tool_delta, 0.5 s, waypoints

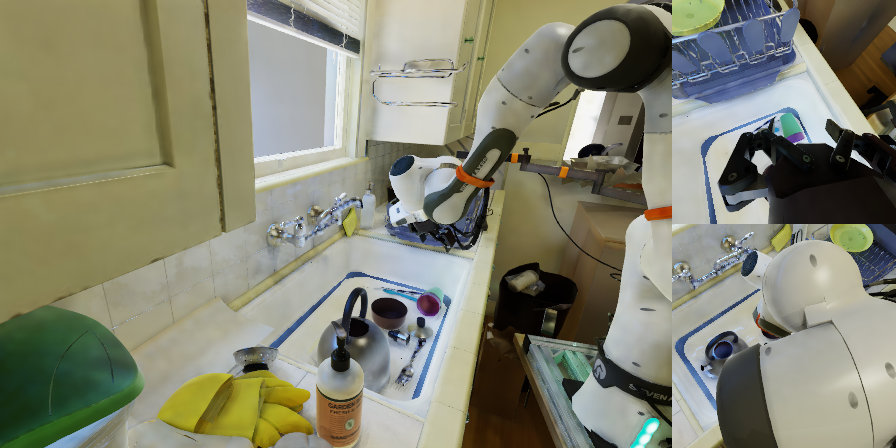R 329 395 946, 47 78 40, 63 1 -77, 88. Camera 636, 1 33 94, 100 -3 0

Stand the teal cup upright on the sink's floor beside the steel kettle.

R399494605496510441499
